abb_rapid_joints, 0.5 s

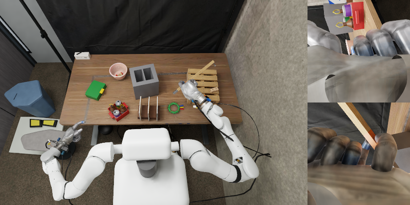R joints -104 -56 34 -132 -88 8 -18, 484 -257 311, 84 -6 -54, -47 -57 -67, 11, tips -44 -159 215, -46 -192 218, -19 -163 137, 2 -167 131, 22 -172 125. L joints 98 37 -33 -75 -46 -11 -62, 272 461 130, 23 -97 7, 75 13 -65, 91, tips -53 115 214, -58 226 214, -11 152 136, 10 155 132, 31 158 127. Camera -188 -30 1350, 46 -1 -89, -4 -100 -1
T_ROB_R: MoveAbsJ [-103.6,-56.0,33.8,-132.2,-87.9,8.2,-18.4], vmax, fine, tool0;
T_ROB_R: g_MoveTo 10.9;
T_ROB_R: Set_thumb [-44.2,-158.7,215.0];
T_ROB_R: Set_index [-45.7,-191.8,217.7];
T_ROB_R: Set_middle [-18.6,-163.2,136.6];
T_ROB_R: Set_ring [1.5,-167.2,131.1];
T_ROB_R: Set_little [21.8,-171.6,125.3];
T_ROB_L: MoveAbsJ [98.2,36.7,-32.9,-75.2,-46.0,-11.0,-61.6], vmax, fine, tool0;
T_ROB_L: g_MoveTo 91.4;
T_ROB_L: Set_thumb [-53.5,115.2,213.7];
T_ROB_L: Set_index [-58.2,225.6,214.5];
T_ROB_L: Set_middle [-10.7,152.1,136.5];
T_ROB_L: Set_ring [9.7,154.9,131.7];
T_ROB_L: Set_little [30.7,157.8,126.5];

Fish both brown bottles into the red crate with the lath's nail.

T_ROB_R: MoveAbsJ [-103.8,-55.4,30.0,-119.7,-111.8,-3.5,-32.9], vmax, fine, tool0;
T_ROB_R: g_MoveTo 0.0;
T_ROB_R: Set_thumb [-44.4,-158.3,215.2];
T_ROB_R: Set_index [-45.5,-191.4,217.6];
T_ROB_R: Set_ring [1.5,-167.3,130.9];
T_ROB_L: g_MoveTo 91.8;
T_ROB_L: Set_thumb [-53.9,115.8,213.8];
T_ROB_L: Set_index [-58.1,225.5,214.5];
T_ROB_L: Set_ring [9.7,154.9,131.6];
